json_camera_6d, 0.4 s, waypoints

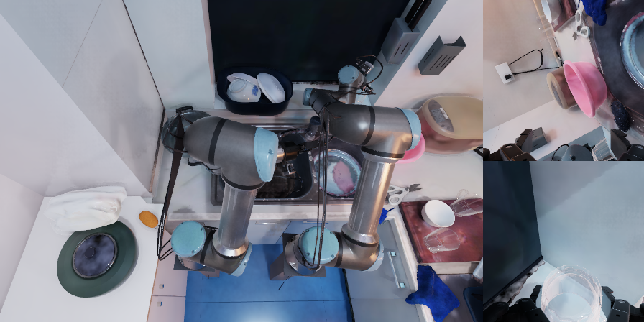R 619 -382 1271, 60 -8 80, 61 69 -38, 69. L 302 -62 983, 93 -18 31, -29 14 95, 88. Camera 1004, 1 -48 -87
{"right": {"position": [0.619, -0.382, 1.271], "rotation": [0.522, -0.716, -0.464, 0.611, 0.693, -0.383], "gripper": 0.069}, "left": {"position": [0.302, -0.062, 0.983], "rotation": [0.209, 0.975, -0.077, -0.289, 0.137, 0.947], "gripper": 0.088}}

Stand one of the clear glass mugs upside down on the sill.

{"right": {"position": [0.619, -0.379, 1.276], "rotation": [0.523, -0.715, -0.465, 0.610, 0.694, -0.382], "gripper": 0.029}, "left": {"position": [0.302, -0.061, 0.983], "rotation": [0.209, 0.975, -0.076, -0.289, 0.136, 0.948], "gripper": 0.088}}
